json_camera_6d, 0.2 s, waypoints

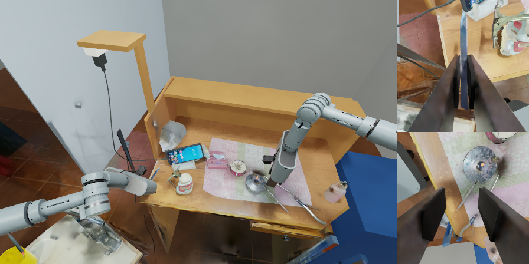R 272 171 696, -3 71 70, 41 -63 65, 43. L -198 200 747, 19 28 94, 93 26 -26, 8. Base. Camera 757, 0 -72 -69
{"right": {"position": [0.272, 0.171, 0.696], "rotation": [-0.910, -0.309, 0.278, 0.415, -0.633, 0.653], "gripper": 0.043}, "left": {"position": [-0.198, 0.200, 0.747], "rotation": [0.320, -0.923, 0.214, 0.929, 0.262, -0.261], "gripper": 0.008}, "base": [0.000, 0.000, 0.000]}

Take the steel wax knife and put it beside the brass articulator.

{"right": {"position": [0.317, 0.235, 0.725], "rotation": [-0.703, -0.507, 0.499, 0.711, -0.482, 0.511], "gripper": 0.044}, "left": {"position": [-0.197, 0.200, 0.747], "rotation": [0.322, -0.922, 0.214, 0.928, 0.263, -0.263], "gripper": 0.000}, "base": [0.000, 0.000, 0.000]}
